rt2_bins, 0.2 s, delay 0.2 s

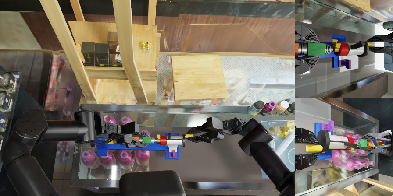R 380 -208 101, -1 71 -70, 100 1 -1, 17. L 359 4 88, 1 -69 -72, -100 0 -1, 30. Camera 52 12 1342, 39 -1 -92, 2 -100 2

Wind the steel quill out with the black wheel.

0 128 128 128 128 128 128 255 128 128 128 128 128 128 255
